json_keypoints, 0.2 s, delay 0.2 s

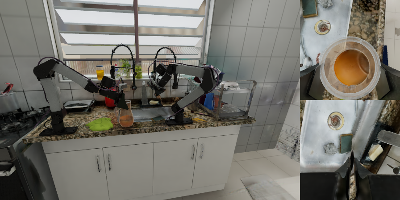R 151 -263 320, 31 51 -80, 79 34 52, 6. L 59 -25 273, 12 -88 -46, -99 -14 0, 76. Camera -793 -54 578, 94 -15 -30, -16 -99 0
{"right": {"points": [114.2, -324.5, 416.5, 140.8, -267.3, 313.6, 160.9, -258.7, 326.8]}, "left": {"points": [44.5, 80.0, 328.4, 11.5, -32.0, 273.0, 106.3, -18.9, 272.7]}}

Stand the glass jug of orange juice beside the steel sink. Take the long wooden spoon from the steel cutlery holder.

{"right": {"points": [59.7, -284.5, 364.0, 88.2, -215.2, 269.7, 95.9, -202.8, 283.3]}, "left": {"points": [36.4, 62.8, 324.4, 17.1, -51.6, 283.3, 71.8, -47.1, 281.9]}}
